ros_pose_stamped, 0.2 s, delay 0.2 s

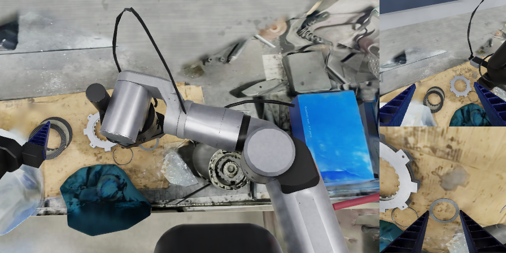R 367 107 21, 8 1 -100, 34 -94 1, 56. L 347 310 291, 80 -24 -56, -28 -96 1, 103. Camera 145 6 944, 27 -1 -96, -2 -100 0
right_pose: {position: {x: 0.3670, y: 0.1071, z: 0.0214}, orientation: {x: -0.984, y: -0.174, z: -0.040, w: 0.000}}
right_gripper: {position: 0.0563}
left_pose: {position: {x: 0.3466, y: 0.3105, z: 0.2912}, orientation: {x: 0.874, y: -0.124, z: 0.465, w: 0.070}}
left_gripper: {position: 0.1034}

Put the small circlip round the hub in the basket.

right_pose: {position: {x: 0.3667, y: 0.1070, z: 0.0265}, orientation: {x: -0.984, y: -0.174, z: -0.039, w: 0.000}}
right_gripper: {position: 0.0661}
